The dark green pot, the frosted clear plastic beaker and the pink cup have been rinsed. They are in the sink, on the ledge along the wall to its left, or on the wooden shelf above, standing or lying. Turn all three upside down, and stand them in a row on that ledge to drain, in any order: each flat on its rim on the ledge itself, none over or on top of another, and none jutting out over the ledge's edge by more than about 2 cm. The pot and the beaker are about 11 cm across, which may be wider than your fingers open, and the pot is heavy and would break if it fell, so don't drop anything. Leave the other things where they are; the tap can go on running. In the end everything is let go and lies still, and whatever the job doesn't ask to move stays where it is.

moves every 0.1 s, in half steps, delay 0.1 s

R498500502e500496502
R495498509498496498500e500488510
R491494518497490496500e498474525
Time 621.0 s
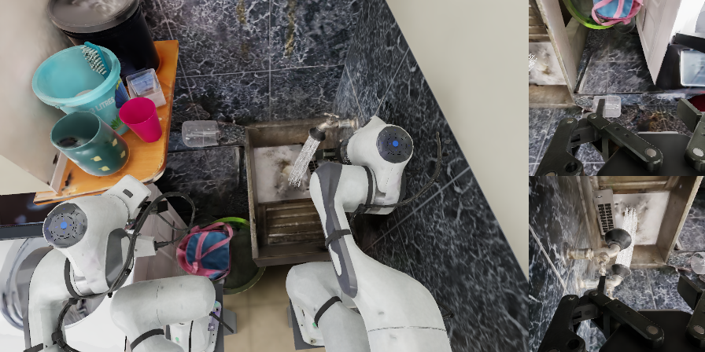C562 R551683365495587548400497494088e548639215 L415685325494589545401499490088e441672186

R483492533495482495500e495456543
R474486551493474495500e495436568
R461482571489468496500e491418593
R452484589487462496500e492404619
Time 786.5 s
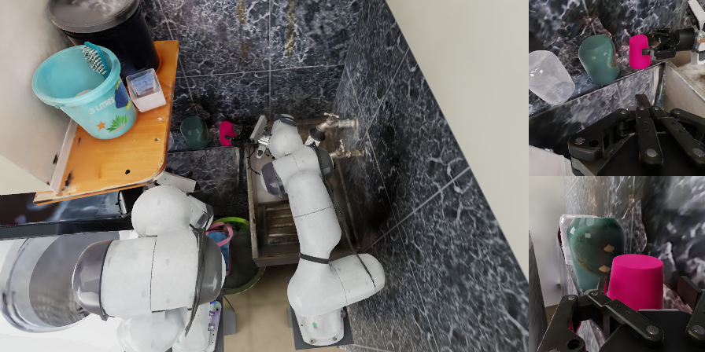C562 R450768459406499534534498594089e521683352 L426740382510548587595521478001e456616269

R494390454493500497500
R490390439493498497500
R494424442491498497500
R500458451491498497500
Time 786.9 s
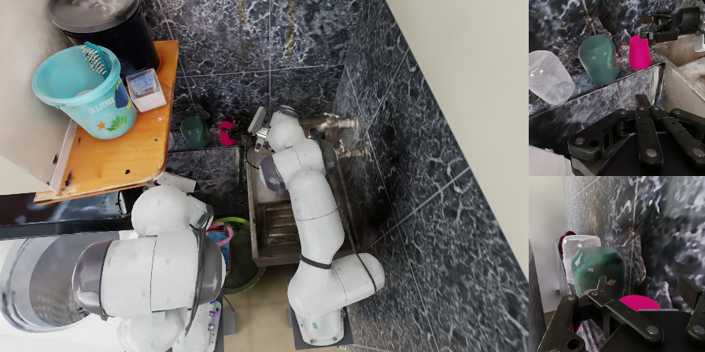C562 R449752458406498535535498594089e521670349 L426740382510548587595521478001e456616269

R506488463493498497500
R508504472493498497500
R505508479
R504504485
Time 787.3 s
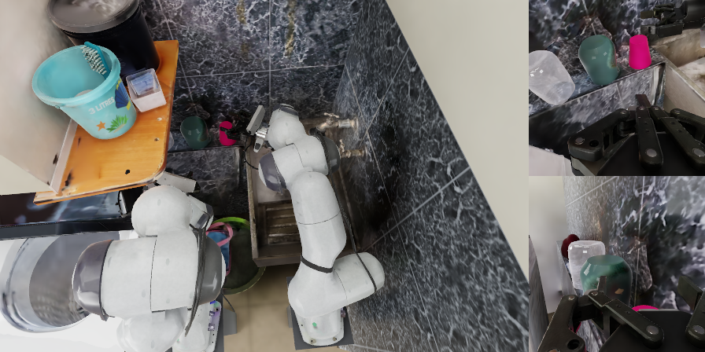C562 R449748454406500535535499594089e521663346 L426740382510548587595521478001e456616269

R501496492
R499492496
R500492500
R500494500
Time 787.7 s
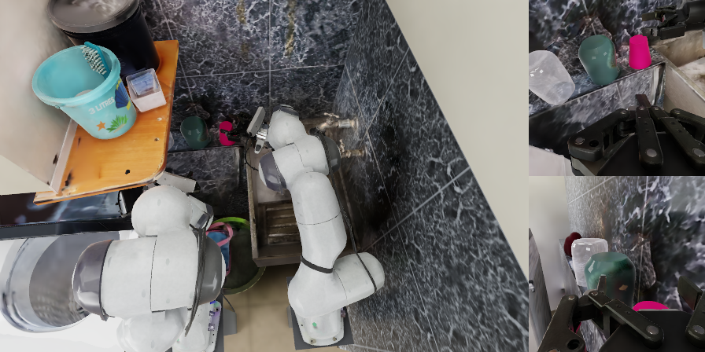C562 R449748452406501534534500594089e521662346 L426740382510548587595521478001e456616269

hold
hold
R500504502
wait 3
L502500500500500500540
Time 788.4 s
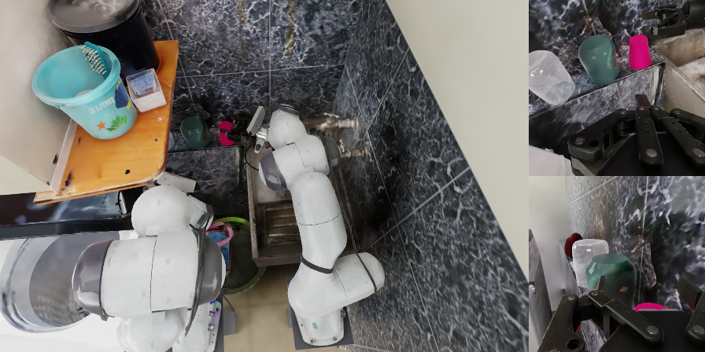C562 R449748452406501534534500594089e521662346 L426740382510548587595521478001e456616269

L502500500500500500540
L500500500500500500540
L500500500500500500540
L500500500500500500540
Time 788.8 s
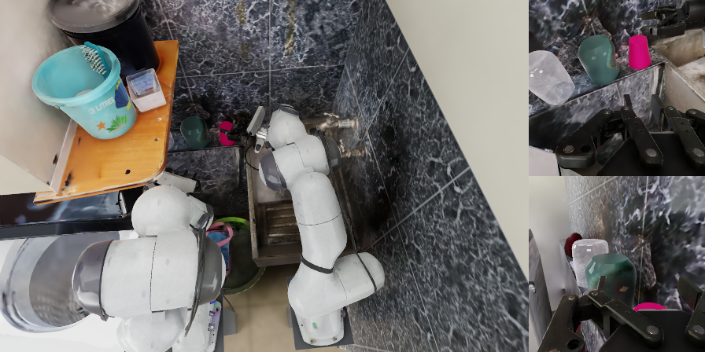C562 R449748452406501534534500594089e521662346 L426740382510548587595521477037e456616269

L500500500500500500540
L500500500500500500532
L500500500500500500519
L500500500500500500505
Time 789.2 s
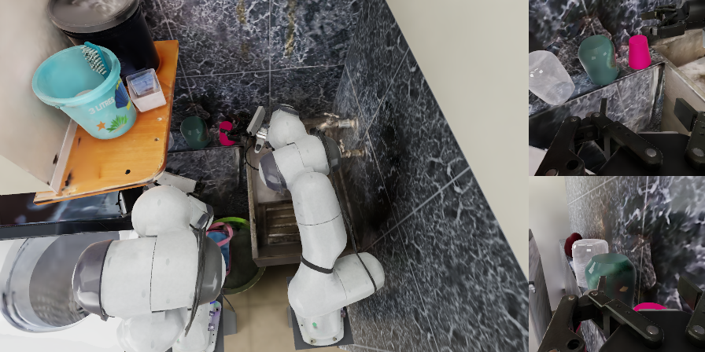C562 R449748452406501534534500594089e521662346 L426740382510548587595521477086e456616269

hold
hold
hold
hold
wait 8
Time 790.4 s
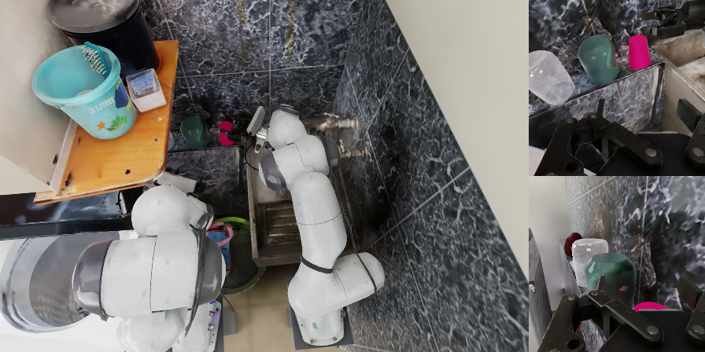C562 R449748452406501534534500594089e521662346 L426740382510548587595521477088e456616269

hold
hold
hold
hold
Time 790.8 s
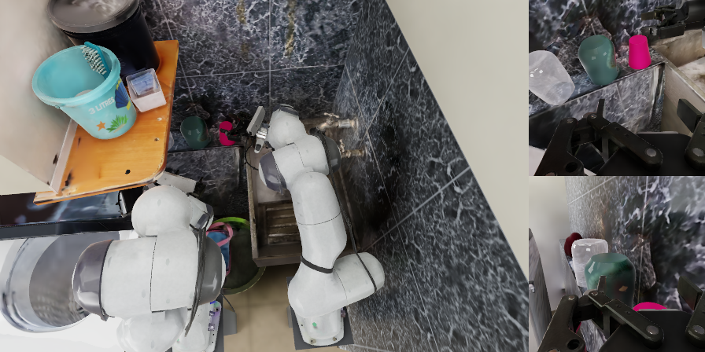C562 R449748452406501534534500594089e521662346 L426740382510548587595521477088e456616269

hold
hold
hold
hold
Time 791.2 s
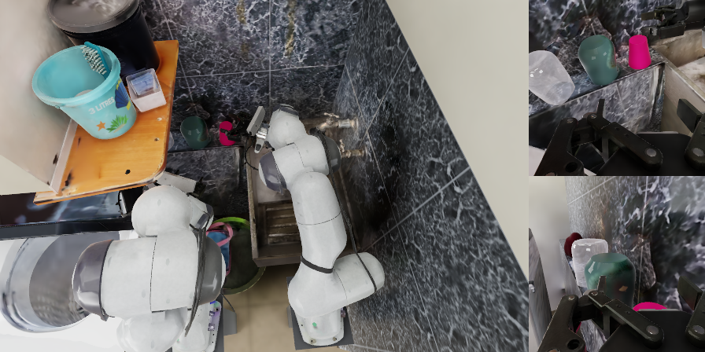C562 R449748452406501534534500594089e521662346 L426740382510548587595521477088e456616269

hold
hold
hold
hold
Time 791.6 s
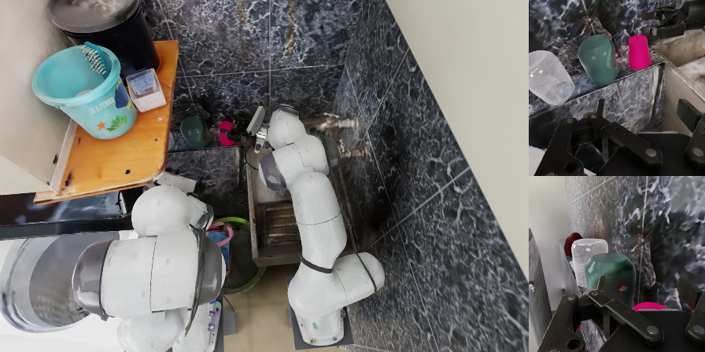C562 R449748452406501534534500594089e521662346 L426740382510548587595521477088e456616269

done
